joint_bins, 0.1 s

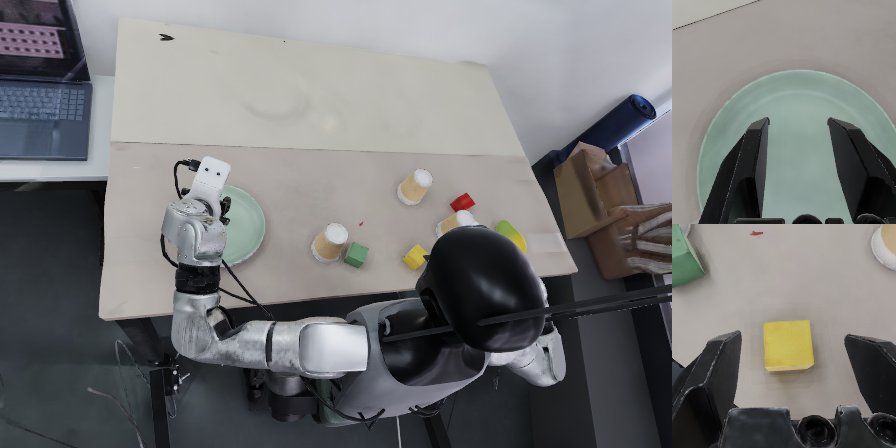R joints 17 -54 -35 -47 48 61 36, 208 -192 92, 59 44 -67, 59 -81 -1, 57. L joints -22 63 18 -8 -27 71 -49, 323 269 110, 66 -32 -68, -40 -92 3, 33. Camera -80 304 806, 42 -32 -85, -14 -95 29

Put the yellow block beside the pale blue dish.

130 126 128 129 131 126 126 172 130 128 130 128 130 131 131 98
